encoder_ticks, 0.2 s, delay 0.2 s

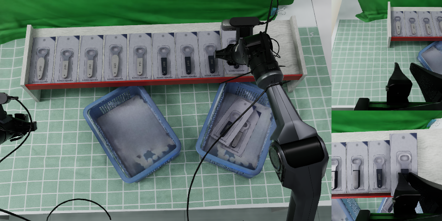R joints 13 124 -113 -6 62 13, 521 -202 150, 40 -1 -92, 1 -100 2, 20. L joints 26 75 -57 -22 46 36, 321 387 198, 55 -1 -83, 0 -100 1, 33. Camera 28 11 1024, 35 -1 -94, -2 -100 0
2193,3453,762,1976,2748,2194,20,2344,2899,1402,1799,2574,2457,33

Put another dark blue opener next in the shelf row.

2185,3479,752,1986,2749,2176,14,2344,2899,1402,1799,2574,2457,34
